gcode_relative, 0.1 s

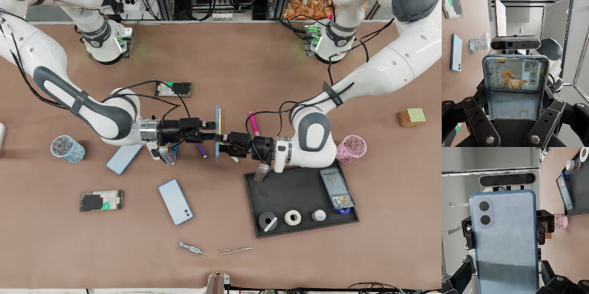R 531 3 289, -2 100 -1, 0 -1 -100, 85. L 569 2 290, -13 -99 0, 0 0 100, 77. Camera 861 30 1063, -34 -1 -94, -1 100 -1

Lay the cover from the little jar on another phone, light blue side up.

T1 G91 G1 X-0.1 Y0.9 Z-0.1
T2 G91 G1 X0.0 Y0.0 Z0.0 A0.0 B0.0 C0.0 S50.7
